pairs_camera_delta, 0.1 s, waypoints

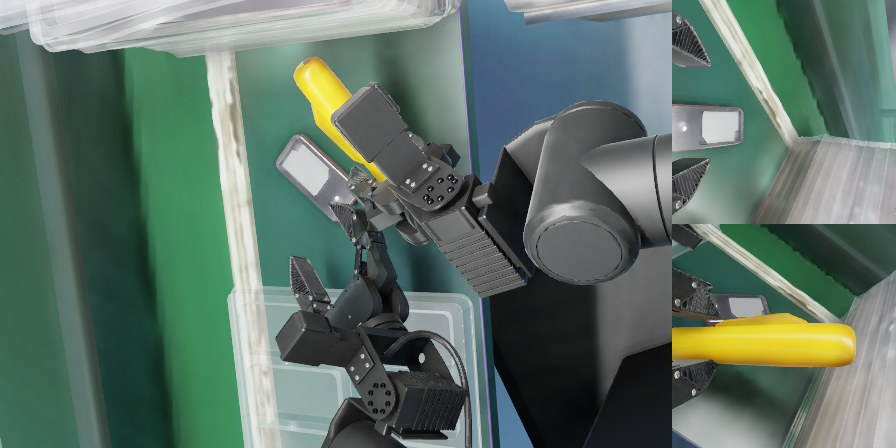R 48 -67 859, -27 -28 92, 74 -67 1, 37. L -22 8 951, -40 -66 63, 53 -73 -43, 82. Camera 898, -45 19 -87

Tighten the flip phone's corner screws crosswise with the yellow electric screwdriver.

R: position x=-9 y=-2 z=-12 rotation rx=+3.4 ry=-5.7 rz=-12.0 grip=-21 | L: position x=+7 y=-18 z=+14 rotation rx=+0.1 ry=-0.2 rz=+0.2 grip=-1
